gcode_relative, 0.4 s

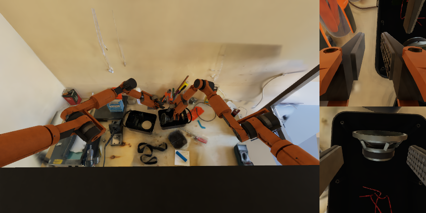R 525 -59 83, -7 42 -91, 99 17 1, 71. L 604 -15 93, 14 -67 -73, -98 -21 0, 20. Base. Camera 62 4 902, 55 0 -83, -1 -100 0

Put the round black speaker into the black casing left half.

T1 G91 G1 X-0.4 Y-0.5 Z-0.8 A-2.1 B-0.2 C0.0 S72.6
T2 G91 G1 X-10.7 Y15.1 Z8.8 A0.4 B-0.3 C-1.1 S21.9
